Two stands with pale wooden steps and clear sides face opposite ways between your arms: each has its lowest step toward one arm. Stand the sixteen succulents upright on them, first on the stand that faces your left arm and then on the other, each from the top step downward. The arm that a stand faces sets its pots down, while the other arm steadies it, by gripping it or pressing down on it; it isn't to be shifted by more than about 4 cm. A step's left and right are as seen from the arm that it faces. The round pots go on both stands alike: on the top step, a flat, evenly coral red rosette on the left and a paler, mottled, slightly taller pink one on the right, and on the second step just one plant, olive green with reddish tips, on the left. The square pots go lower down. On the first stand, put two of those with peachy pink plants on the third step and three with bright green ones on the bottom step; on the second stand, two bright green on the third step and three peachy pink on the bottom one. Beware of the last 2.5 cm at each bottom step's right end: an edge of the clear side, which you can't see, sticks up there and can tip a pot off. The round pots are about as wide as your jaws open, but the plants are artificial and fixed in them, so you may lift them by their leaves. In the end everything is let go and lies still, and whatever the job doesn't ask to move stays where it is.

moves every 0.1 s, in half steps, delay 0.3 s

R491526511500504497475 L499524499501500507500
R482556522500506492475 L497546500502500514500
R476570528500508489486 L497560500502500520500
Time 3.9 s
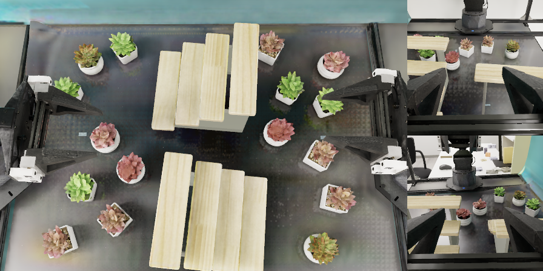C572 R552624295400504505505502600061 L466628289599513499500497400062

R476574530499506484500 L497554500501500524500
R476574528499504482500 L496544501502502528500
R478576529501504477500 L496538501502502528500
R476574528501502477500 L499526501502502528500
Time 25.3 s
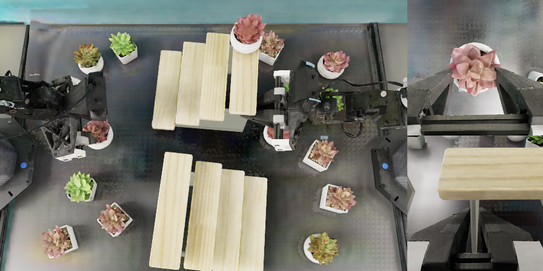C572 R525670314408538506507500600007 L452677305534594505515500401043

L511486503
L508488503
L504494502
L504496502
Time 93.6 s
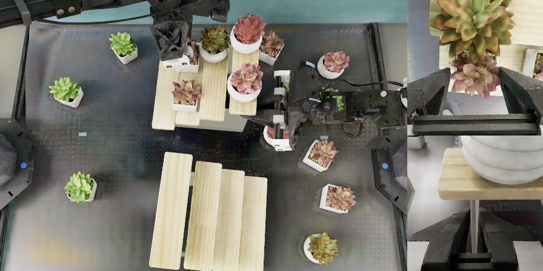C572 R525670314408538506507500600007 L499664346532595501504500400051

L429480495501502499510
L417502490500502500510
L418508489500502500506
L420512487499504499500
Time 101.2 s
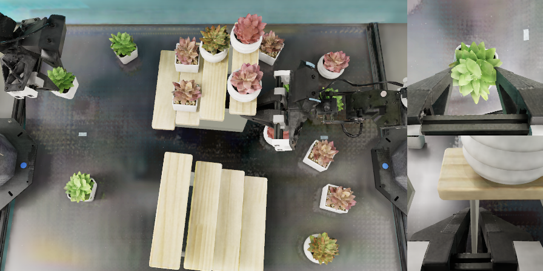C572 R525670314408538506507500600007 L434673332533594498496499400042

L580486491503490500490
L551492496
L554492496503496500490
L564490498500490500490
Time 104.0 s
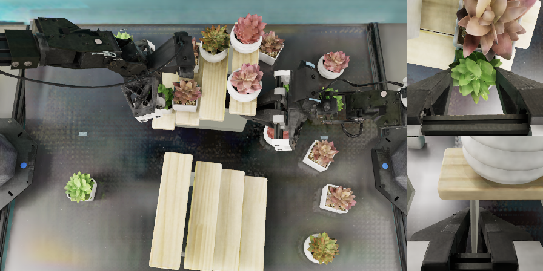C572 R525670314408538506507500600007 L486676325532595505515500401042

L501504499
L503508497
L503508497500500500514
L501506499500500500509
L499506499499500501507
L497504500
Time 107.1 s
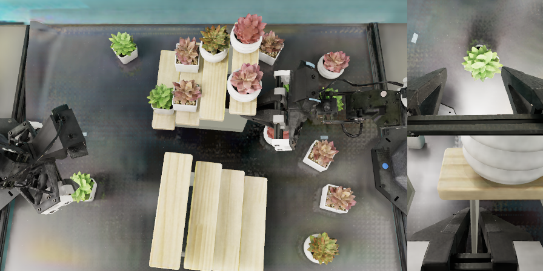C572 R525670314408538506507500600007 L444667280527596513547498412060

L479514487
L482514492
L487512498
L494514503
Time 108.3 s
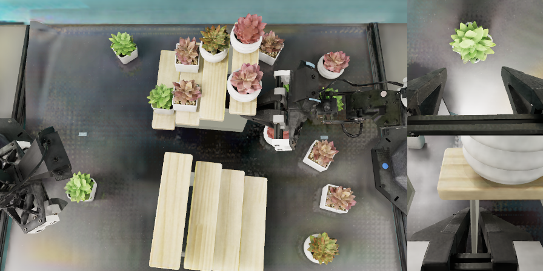C572 R525670314408538506507500600007 L439672274527596512546498411060

L498508510
L498506507
L498504504
hold
hold
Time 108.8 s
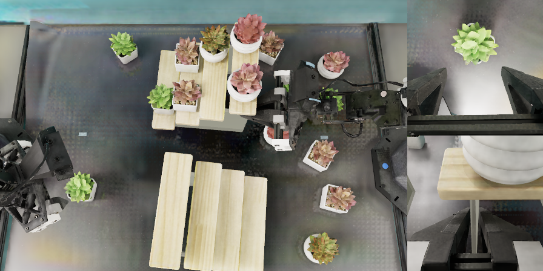C572 R525670314408538506507500600007 L439673275526596514547500411060

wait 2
L510528505
L521556508
L520558506
L515548505
L514542503
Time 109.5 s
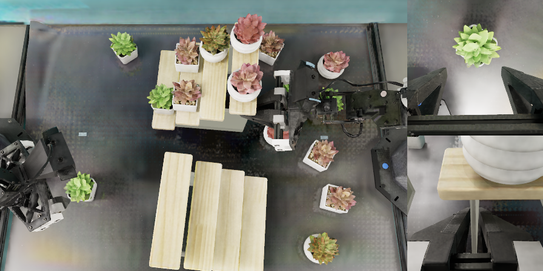C572 R525670314408538506507500600007 L441677276525596515547501412060

L510534505
L507526502
L503514500499500499460
L501506499499500499460
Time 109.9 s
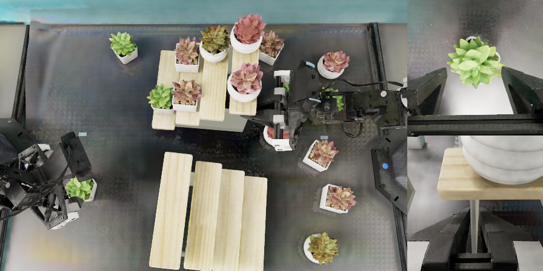C572 R525670314408538506507500600007 L443685277525596515547501412060

L500502500499500499460
L500502500500500500460
L500502500499500501460
L500500500497500500460
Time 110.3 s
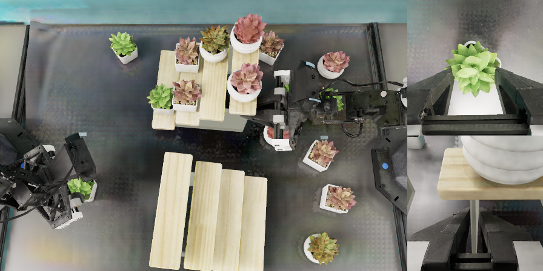C572 R525670314408538506507500600007 L444687277526596515547501412042

L500486500
L499474499
L500438497
L506406495
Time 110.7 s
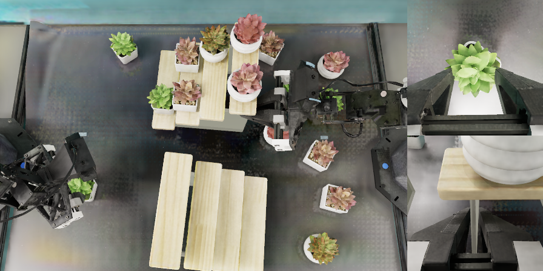C572 R525670314408538506507500600007 L444687278525596514547501412042

L507426493
L507460493
L509482492
L507488493
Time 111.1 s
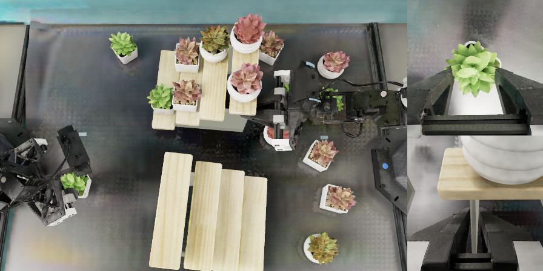C572 R525670314408538506507500600007 L443677279524596515548502412042

L509486492
L509486492
L507492493
L503496497
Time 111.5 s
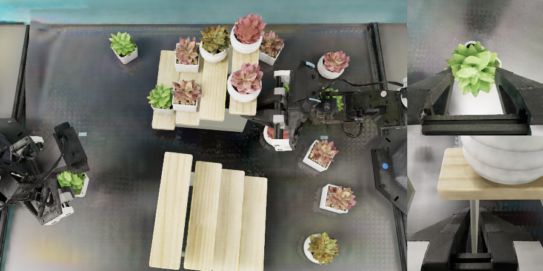C572 R525670314408538506507500600007 L443675278524596515548501412042

hold
hold
hold
hold
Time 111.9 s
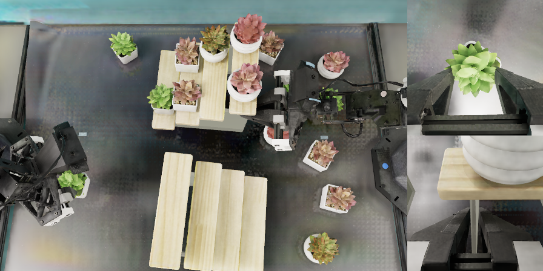C572 R525670314408538506507500600007 L443674278525596514547500412042

hold
L508490526
L514480556
L516478567500494500490
L517478571500492500490
L525474570500494500490
L527472576500492500490
L519480556500492500490
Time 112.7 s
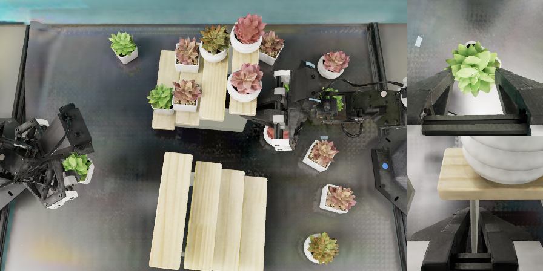C572 R525670314408538506507500600007 L446671287525596514546501411042

L521484554499494501490
L528482559
L533478573499494501490
L522486553499492499490
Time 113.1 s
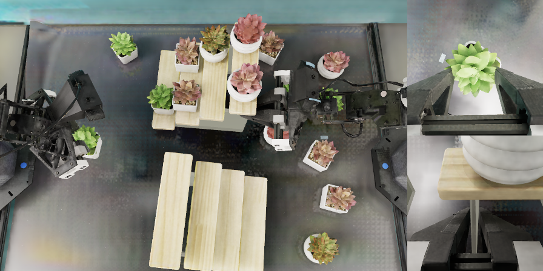C572 R525670314408538506507500600007 L450667298525596515547501412042

L525488550499494499490
L532486558
L539480571
L529486555499494499490
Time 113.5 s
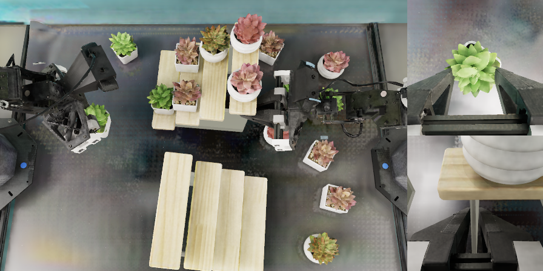C572 R525670314408538506507500600007 L455664308525596515548501413042

L532490555499494499490
L539492559
L544490571499494499490
L531492551
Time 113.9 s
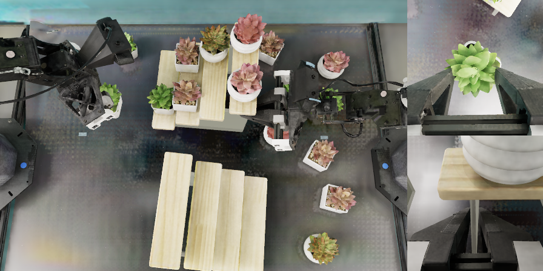C572 R525670314408538506507500600007 L461661319524596515549501413042

L535498549
L546502552
L553506563499496499490
L538502547500494497490
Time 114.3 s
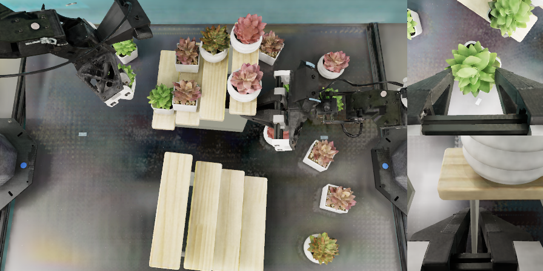C572 R525670314408538506507500600007 L467660328524596515551501414042

L540514540
L548524537
L546528534
L536530521
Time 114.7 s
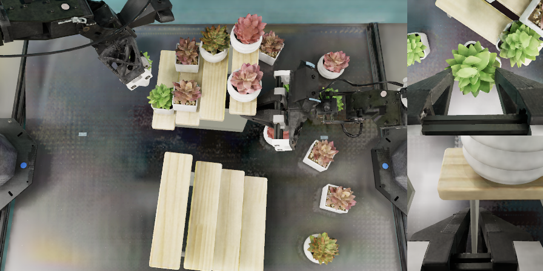C572 R525670314408538506507500600007 L475662337523596515552501414042

L527528511
L523526504
L518520502
L518514499
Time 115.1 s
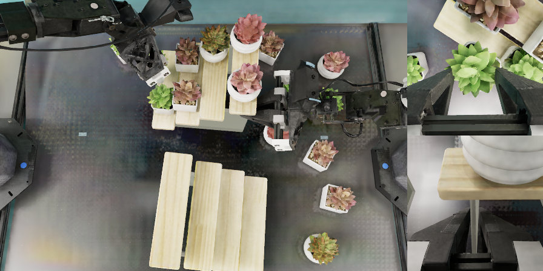C572 R525670314408538506507500600007 L482669341523596515552501414042

L516512496
L511504498
L510504496
L511504495
